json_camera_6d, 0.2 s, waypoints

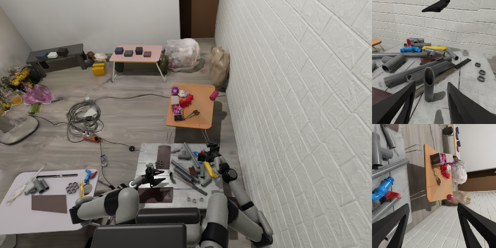R 128 150 1139, -43 -38 82, 9 -92 -38, 69. L -144 327 1137, 95 -12 28, 28 73 -62, 44. Camera 1183, -1 -63 -77
{"right": {"position": [0.128, 0.150, 1.139], "rotation": [-0.899, 0.091, -0.429, 0.086, -0.922, -0.377], "gripper": 0.069}, "left": {"position": [-0.144, 0.327, 1.137], "rotation": [0.128, -0.673, -0.729, 0.277, 0.730, -0.625], "gripper": 0.044}}

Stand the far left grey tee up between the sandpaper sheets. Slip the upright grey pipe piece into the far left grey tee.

{"right": {"position": [0.097, 0.143, 1.157], "rotation": [-0.935, -0.005, -0.355, 0.102, -0.961, -0.257], "gripper": 0.061}, "left": {"position": [-0.147, 0.325, 1.140], "rotation": [0.150, -0.666, -0.731, 0.285, 0.737, -0.613], "gripper": 0.045}}
